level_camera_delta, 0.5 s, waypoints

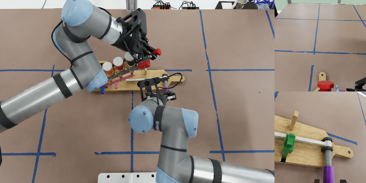R 131 747 270, 38 76 53, 88 -47 4, 36. L 65 568 363, 72 70 3, 4 -1 -100, 19. Camera 813, 1 94 35, 100 -2 0

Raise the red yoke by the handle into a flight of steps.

R518533524501499500501 L500500500500500500482
